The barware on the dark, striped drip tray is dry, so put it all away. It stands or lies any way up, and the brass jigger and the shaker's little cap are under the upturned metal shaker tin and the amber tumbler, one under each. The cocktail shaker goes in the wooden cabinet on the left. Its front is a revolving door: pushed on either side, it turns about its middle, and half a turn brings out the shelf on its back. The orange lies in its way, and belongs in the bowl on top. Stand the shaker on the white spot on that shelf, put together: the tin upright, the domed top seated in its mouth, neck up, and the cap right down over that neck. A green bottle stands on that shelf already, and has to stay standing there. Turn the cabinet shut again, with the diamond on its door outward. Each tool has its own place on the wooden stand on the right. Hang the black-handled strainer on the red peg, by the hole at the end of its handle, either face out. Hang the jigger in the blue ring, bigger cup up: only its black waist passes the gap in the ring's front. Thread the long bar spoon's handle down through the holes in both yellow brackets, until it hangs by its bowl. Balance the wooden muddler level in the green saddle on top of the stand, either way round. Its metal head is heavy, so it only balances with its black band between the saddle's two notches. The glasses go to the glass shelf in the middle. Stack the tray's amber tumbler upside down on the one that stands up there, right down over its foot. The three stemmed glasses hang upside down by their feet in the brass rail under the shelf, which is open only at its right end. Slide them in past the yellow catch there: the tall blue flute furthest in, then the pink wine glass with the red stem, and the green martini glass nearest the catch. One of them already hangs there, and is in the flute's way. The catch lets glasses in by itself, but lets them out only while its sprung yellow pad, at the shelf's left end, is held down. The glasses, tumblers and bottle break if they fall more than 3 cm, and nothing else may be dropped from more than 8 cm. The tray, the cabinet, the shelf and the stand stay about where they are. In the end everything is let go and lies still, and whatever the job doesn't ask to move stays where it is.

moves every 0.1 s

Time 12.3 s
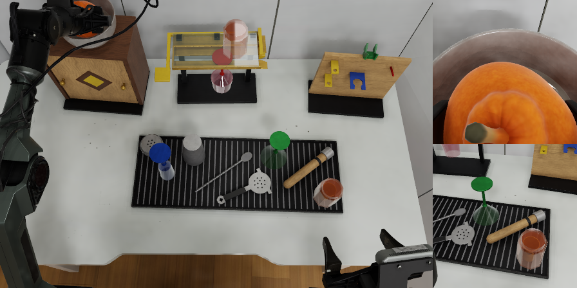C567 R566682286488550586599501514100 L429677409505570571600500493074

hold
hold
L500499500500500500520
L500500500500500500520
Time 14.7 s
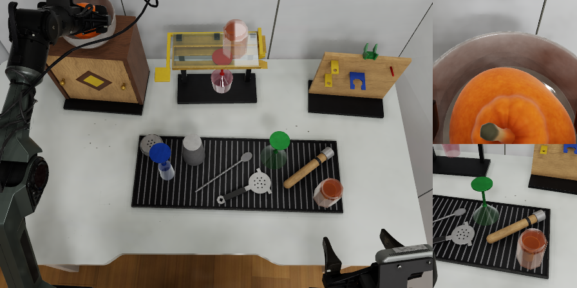C567 R566682286488550586599501514100 L429675409506570571600500492092

L499468478
L499460475
L493463478503496501500
L487469482505492502500
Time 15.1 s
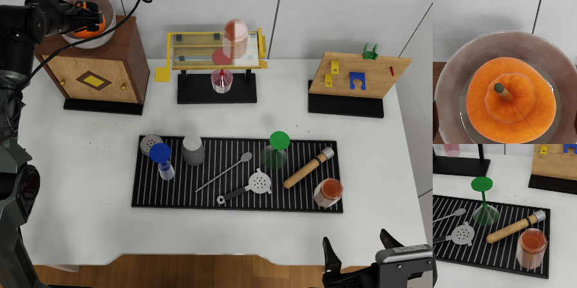C567 R566682286488550586599501514100 L428665401504570571600500494092

L479479488509487503500
L474485493513484504500
L477485493519485504500
L481483490522488504500
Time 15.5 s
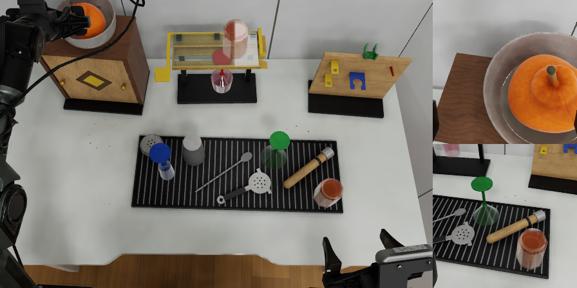C567 R566682286488550586599501514100 L419663397488562578599505511092

L498484481525497502500
L512487474525504500500
L525495471520511498500
L532500472514514496500
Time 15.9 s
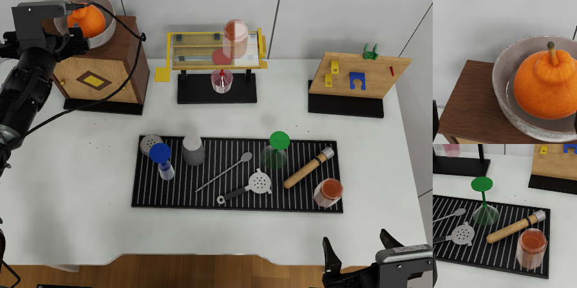C567 R566682286488550586599501514100 L420663388489544589599504510092

L534504473510515495500
L535510476506515494491
L536515478504516494491
L537518479502516494482
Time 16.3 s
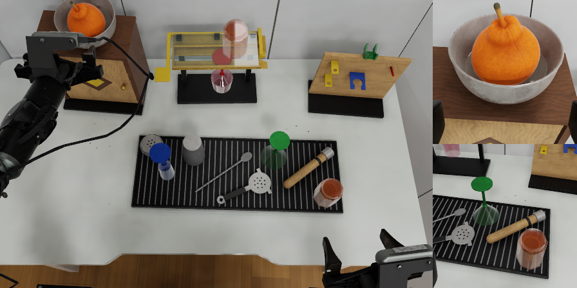C567 R566682286488550586599501514100 L430669379505540592600498495081

L527510486502511495482
L528511491501511495482
L530515493501512494482
L536522493501514493482
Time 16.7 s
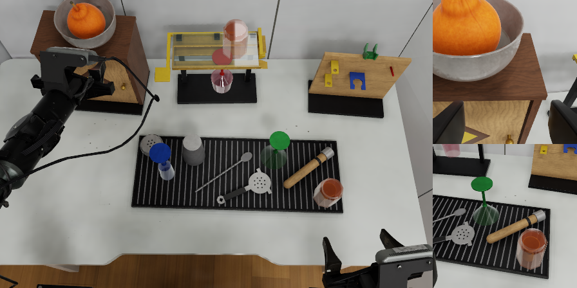C567 R566682286487550586599501514100 L438675376519540590598493483053

L528517495501511495482
L526522501502509495482
L526526504503508493482
L530531506504509492482
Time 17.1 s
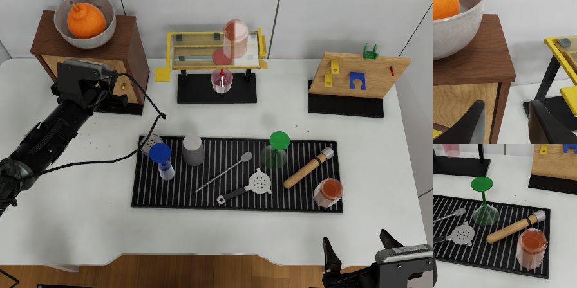C567 R566682286488550586599501514100 L446684375530538588595487473025

L516534510508503495482
L501533514513496497485
L493525513513493500489
L481521511512488503492
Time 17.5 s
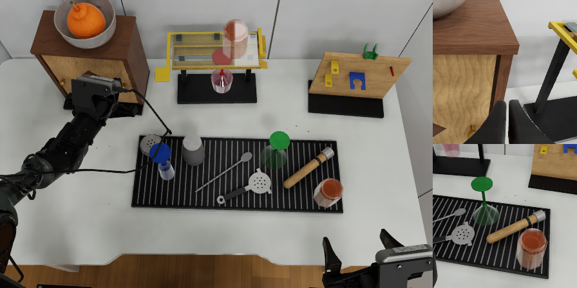C567 R566682286487550586599501514100 L446696378529529591596488474001

L474518509511485506500
L477513507508488506500
L478511512506489507500
L482508516505490506500
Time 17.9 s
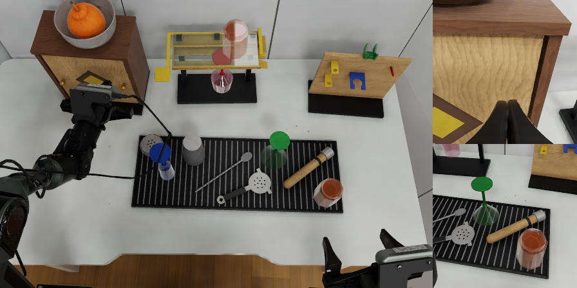C567 R566682286487550586599501514100 L439702380515524596599496486000

L486505516504492505500
L493499519504495503500
L499494521504498501500
L502492521504500500500
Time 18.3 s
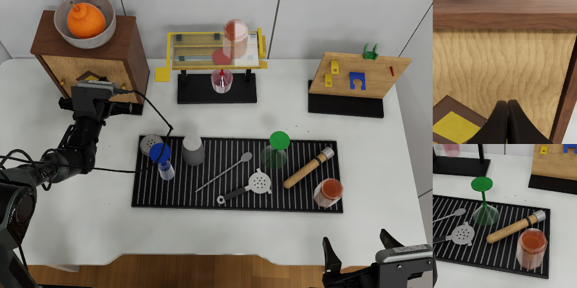C567 R566682286487550586599501514100 L436703385509523597600500491000

L502494518
L502496515
L501498513
L502498512
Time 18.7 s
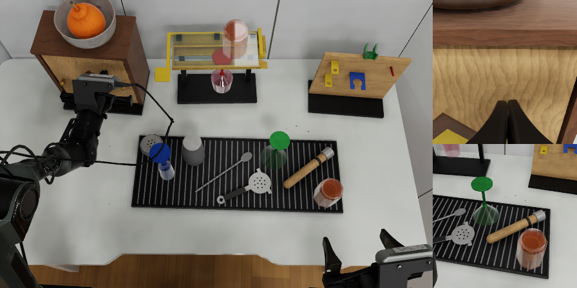C567 R566682286487550586599501514100 L436703388508522597600500491000

L502497512
L502497513
L502497511
L502497508
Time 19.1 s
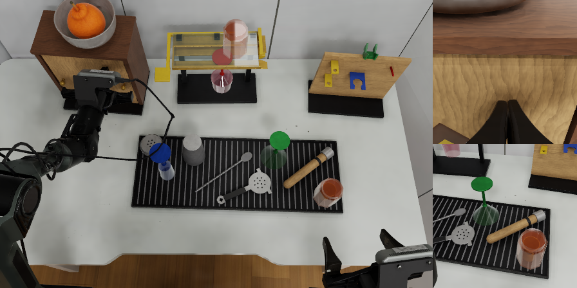C567 R566682286487550586599501514100 L436703391508522597600500492000

L502497505
L502497504
L502497504
L502497504
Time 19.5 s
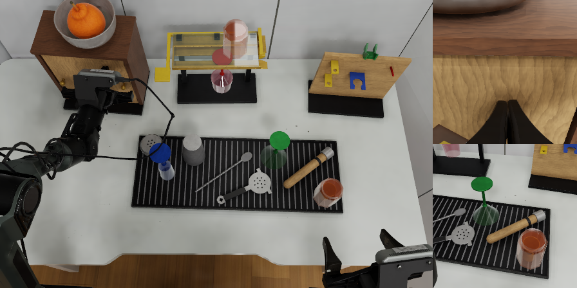C567 R566682286487550586599501514100 L436703391508522597600500492000

L502497504
L502497503
L501497502
L500497501
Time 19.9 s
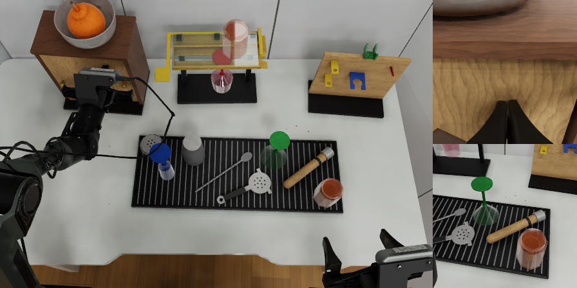C567 R566682286487550586599501514100 L436703392508522597600500491000

L500498501
L500498501
hold
hold
L500499505
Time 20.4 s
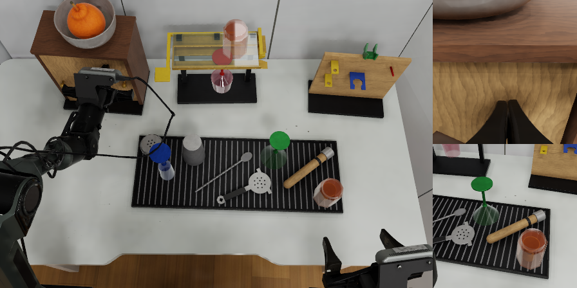C567 R566682286487550586599501514100 L437703392509521597600500491000

L501499509
L501499513
L501500514
L501501514
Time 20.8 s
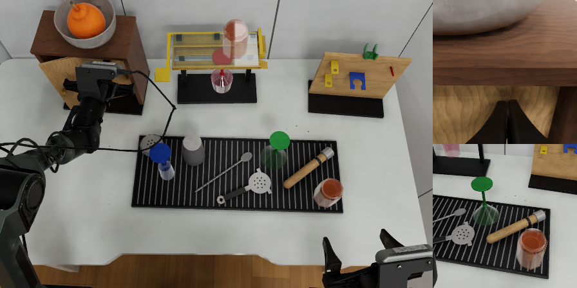C567 R566682286487550586599501514100 L437702396509520597600500491000

L501502513
L501502513
L500503513
L497503494
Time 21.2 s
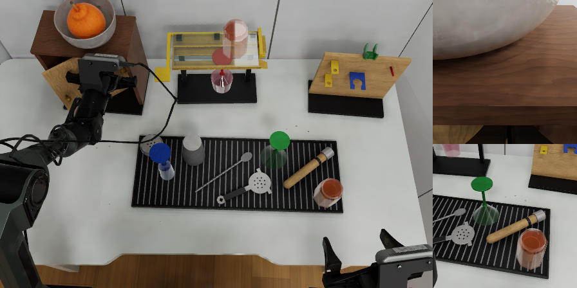C567 R566682286487550586599501514100 L438701401509520598600500491000

L495503474
L494504471
L494501465
L494499461
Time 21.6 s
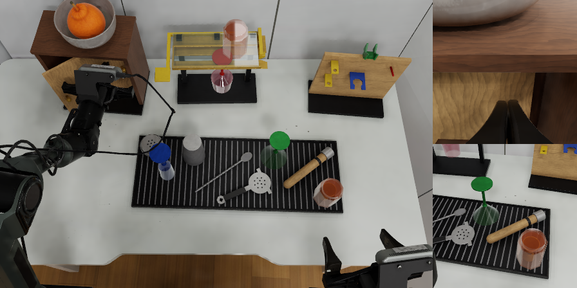C567 R566682286487550586599501514100 L436702392509522597600501491000

L494498460
L492498459
L490498457
L490499460
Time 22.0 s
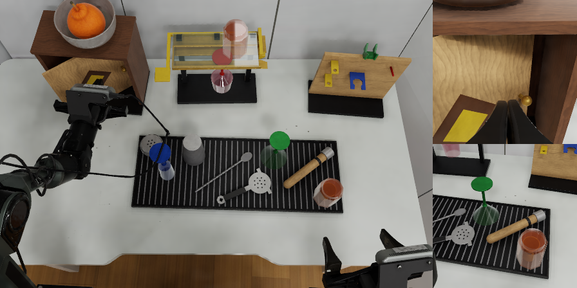C567 R566682286487550585599501514100 L434701379509521597600501491000

L479500469499500498500
L468500476
L462500480498499498500
L460500485
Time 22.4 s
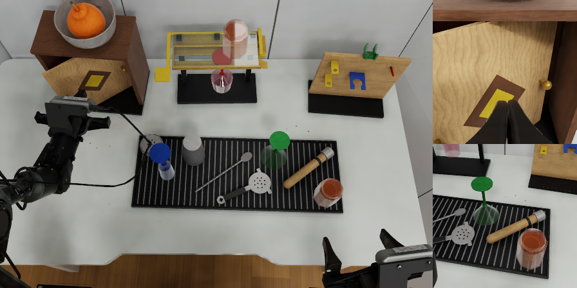C567 R566682286487550585599501514100 L424700373508522597600501492000

L459501489497500499500
L458502491497500499500
L471504491497501499500
L471504493496501499500
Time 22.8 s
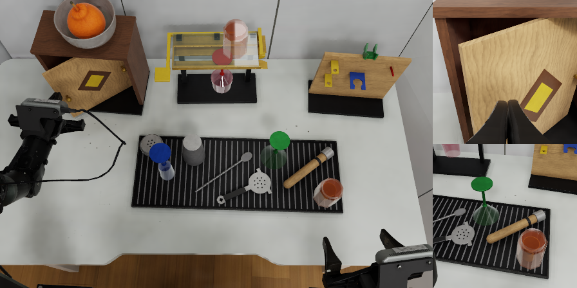C567 R566682286487550585599501514100 L411700371508523597600501491000

L468502494496501499500
L460501495497500499500
L471500496
L480501510
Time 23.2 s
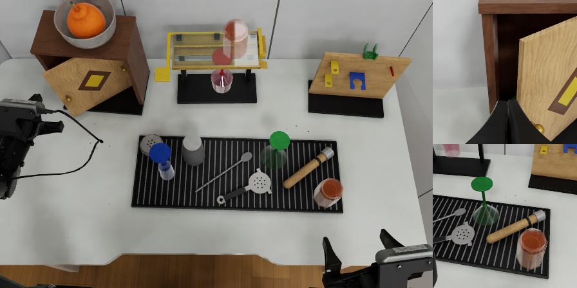C567 R566682286487550585599501514100 L399699370508524597600502491000

L486502525
L493503533497499498500
L499506531497499498500
L504507525497499498500
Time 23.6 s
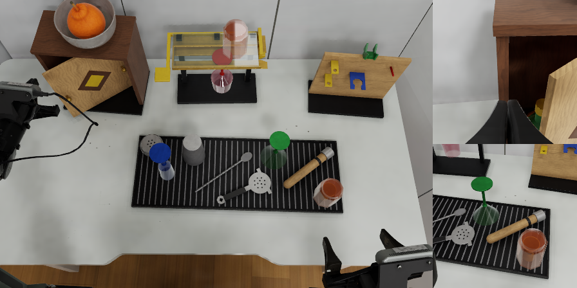C567 R566682286487550585599501514100 L397699380509524597599502490000

L505507518497499497500
L503506514498498497500
L502505513498498497500
L502505511498498497500
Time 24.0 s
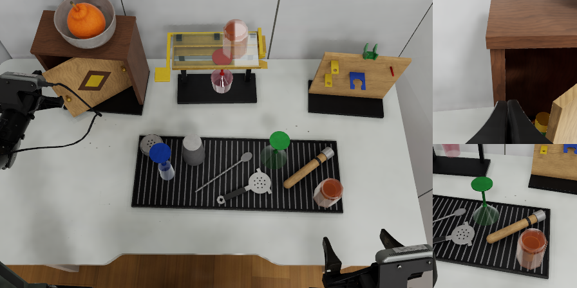C567 R566682286487550585599501514100 L398699386509525596599502490000

L501505510498499497500
L501505509498499497500
L502505508498498497500
L503506508498499498500
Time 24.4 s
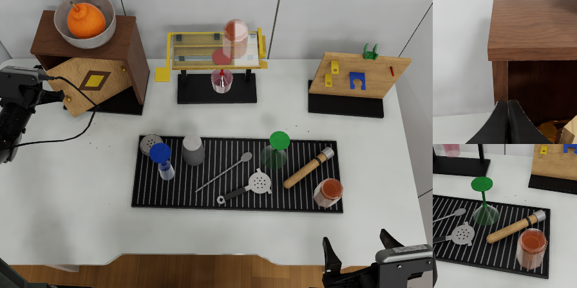C567 R566682286487550585599501514100 L398699389509525596599502490000

L503506506498499498500
L501506504498499498500
L501505501498499498500
L501505500498499498500
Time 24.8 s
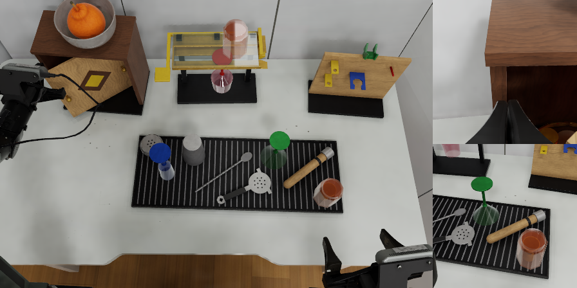C567 R566682286487550585599501514100 L398699391509525596599502490000

L502505499498499497500
L502505499498499497500
L501505499
L500504499
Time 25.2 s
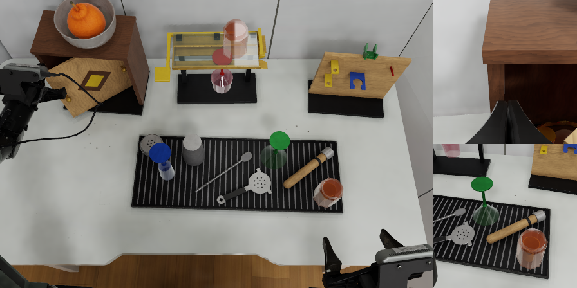C567 R566682286487550585599501514100 L399700391509526596600500490000

L500503499
L500502499
hold
hold
